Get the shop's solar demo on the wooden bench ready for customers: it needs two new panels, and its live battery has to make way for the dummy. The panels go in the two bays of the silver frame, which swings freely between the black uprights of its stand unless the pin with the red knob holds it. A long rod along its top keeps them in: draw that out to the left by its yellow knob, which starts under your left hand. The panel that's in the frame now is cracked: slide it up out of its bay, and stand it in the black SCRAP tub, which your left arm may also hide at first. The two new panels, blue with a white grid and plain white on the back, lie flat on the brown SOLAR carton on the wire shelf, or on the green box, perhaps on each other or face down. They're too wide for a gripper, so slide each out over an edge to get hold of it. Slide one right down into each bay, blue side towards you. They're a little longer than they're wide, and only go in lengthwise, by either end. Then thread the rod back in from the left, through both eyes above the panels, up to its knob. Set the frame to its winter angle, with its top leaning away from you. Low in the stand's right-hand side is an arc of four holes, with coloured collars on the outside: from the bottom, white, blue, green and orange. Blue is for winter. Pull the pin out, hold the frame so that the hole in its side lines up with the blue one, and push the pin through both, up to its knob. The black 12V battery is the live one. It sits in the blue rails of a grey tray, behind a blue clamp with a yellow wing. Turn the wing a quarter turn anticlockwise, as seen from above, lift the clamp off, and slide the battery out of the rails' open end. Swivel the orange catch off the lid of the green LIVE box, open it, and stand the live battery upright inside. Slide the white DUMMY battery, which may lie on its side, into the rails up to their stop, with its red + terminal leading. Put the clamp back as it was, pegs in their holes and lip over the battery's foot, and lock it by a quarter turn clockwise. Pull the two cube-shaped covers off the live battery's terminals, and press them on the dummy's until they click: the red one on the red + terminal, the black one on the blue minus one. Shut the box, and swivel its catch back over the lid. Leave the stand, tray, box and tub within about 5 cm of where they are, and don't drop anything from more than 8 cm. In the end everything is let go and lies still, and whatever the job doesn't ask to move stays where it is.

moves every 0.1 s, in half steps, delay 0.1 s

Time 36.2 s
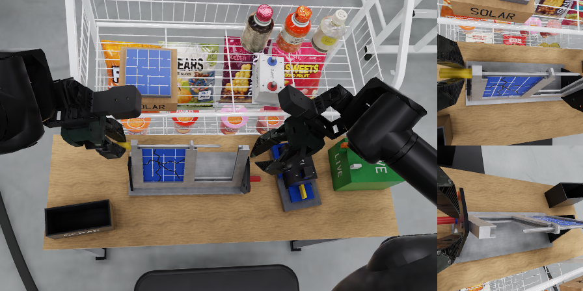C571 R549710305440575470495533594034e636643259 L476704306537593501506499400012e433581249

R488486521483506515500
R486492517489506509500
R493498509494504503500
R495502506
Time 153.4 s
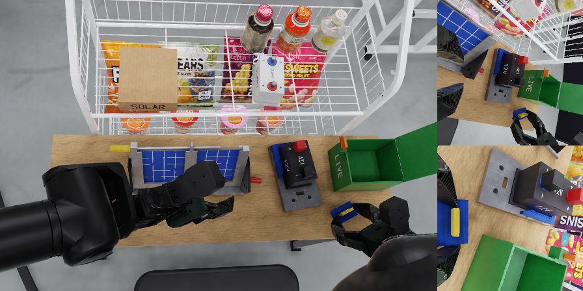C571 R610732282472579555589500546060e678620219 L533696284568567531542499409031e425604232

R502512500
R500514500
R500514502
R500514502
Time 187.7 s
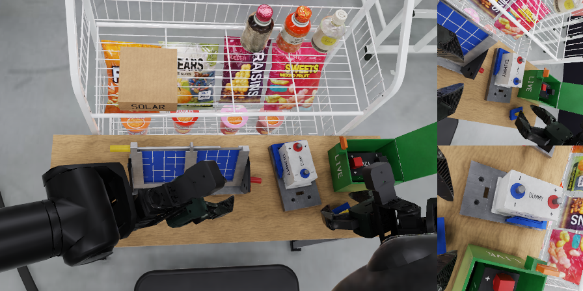C571 R603724286480589541591502541078e676614238 L533696284568567531542499409032e425604232

R514516483508498503500
R514514483504498502500
R513510491508496505500
R518516483508496505500
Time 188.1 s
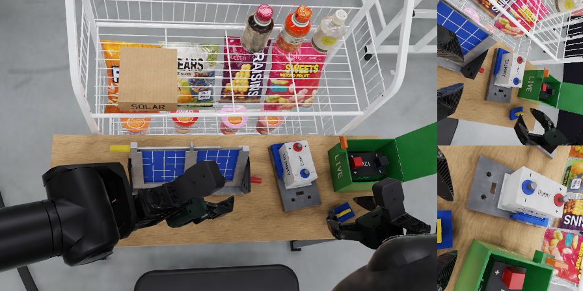C571 R606726285476584548590501543078e678613233 L533696284568567531542499409032e425604232

R513514487508498503500
R515514487506498503500
R513512489506498503500
R515512487506498503500
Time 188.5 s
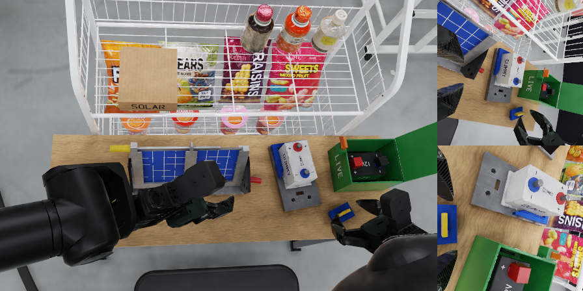C571 R609727284473580553589500545078e679613231 L533696284568567531542499409032e425604232

R507510489
R505508490
R499504494
R499504494
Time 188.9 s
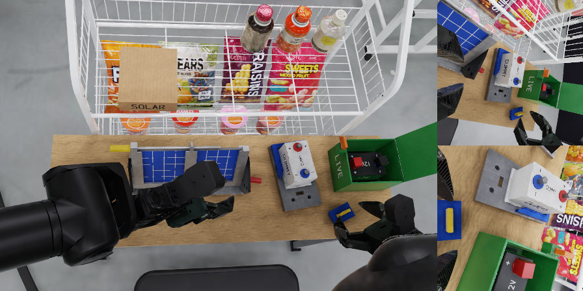C571 R610728283472579555589500546078e679613230 L533696284568567531542499409032e425604232

R499504494
R498502496
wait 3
R498514498
R498524498498498500500
R502524500
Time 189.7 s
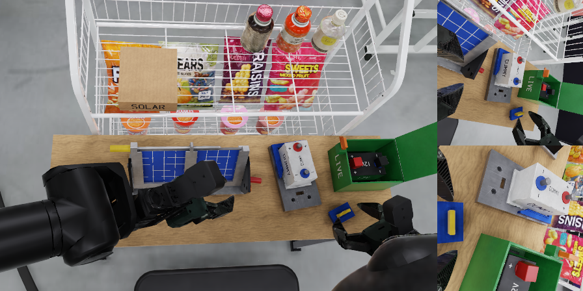C571 R610730282471579554589501546078e678614230 L533696284568567531542499409032e425604232

R504514502
R502512500
R502514500
R502514500
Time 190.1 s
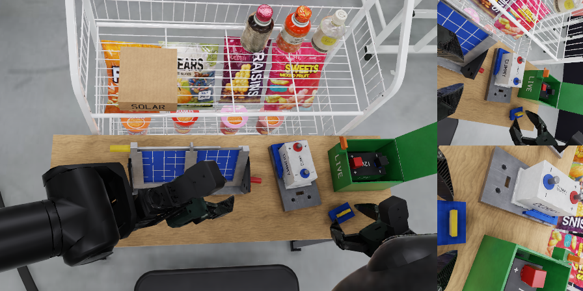C571 R610734282471579554588501547078e677616231 L533696284568567531542499409032e425604232

R502514500
R500516500
R502510500
R502504500
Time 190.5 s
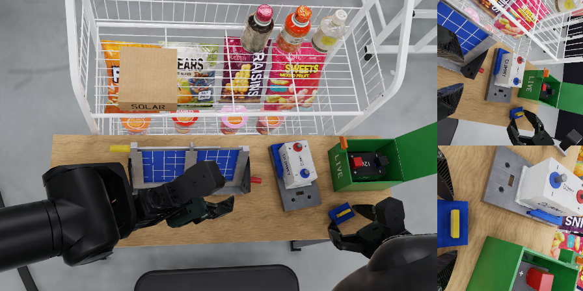C571 R610736282471579554589501547078e676618232 L533696284568567531542499409032e425604232

hold
hold
hold
R500500500500500498470
R500500500500500498470
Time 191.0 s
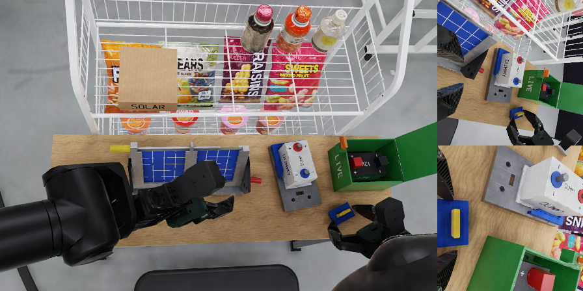C571 R610737282472579554589500546076e676619232 L533696284568567531542499409032e425604232

R498500500500500500476
R498498500500500500490
R498474502500500500489
R496448502500500500489
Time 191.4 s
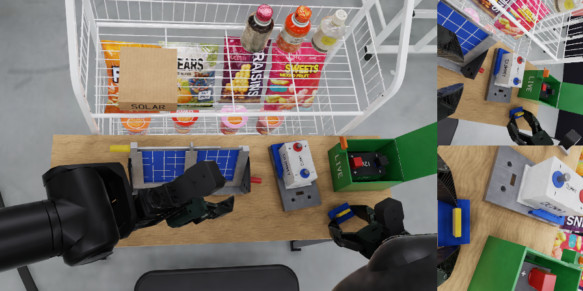C571 R610737282472580554589500546060e676619232 L533696284568567531542499409032e425604232

R487448509500504500490
R473460512502508502490
R454476516502512502490
R442488519500516500490
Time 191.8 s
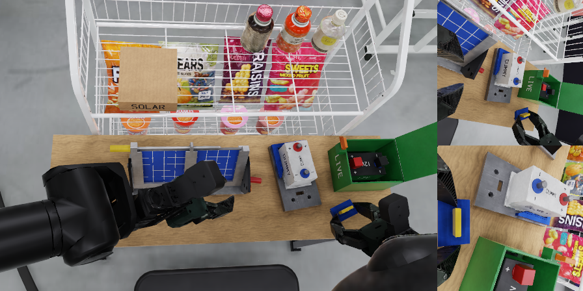C571 R607728283474580554590500543060e677615232 L533696284568567531542499409032e425604232

R428492524502518500490
R430496524502520500490
R436498518502518502490
R465500511502510500490e478534502
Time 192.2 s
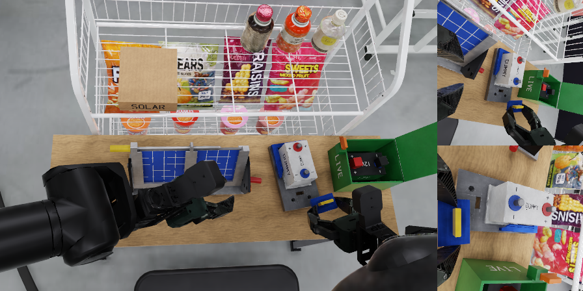C571 R593727287482579558595500530060e671625236 L533696284568567531542499409032e425604232

R477504510500508500490e482530498
R477506512500510498490
R479502510500508500490
R487506511
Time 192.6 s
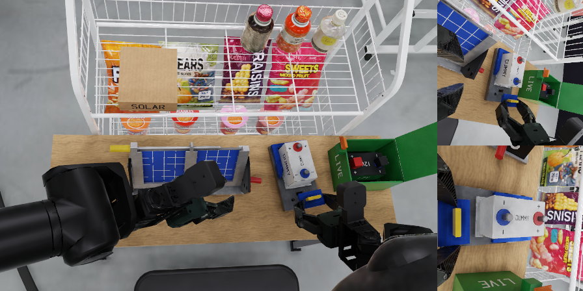C571 R587727289485579560597500524060e667631238 L533696284568567531542499409032e425604232

R493510515500504498490
R493506511
R499506514
R501508516
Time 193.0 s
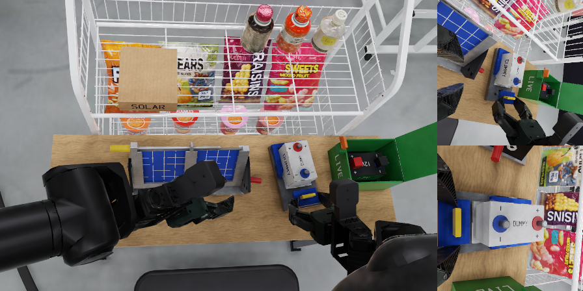C571 R584728290486579559598500522060e664634239 L533696284568567531542499409032e425604232

R498508518
R501508516
R501508516
R501506512
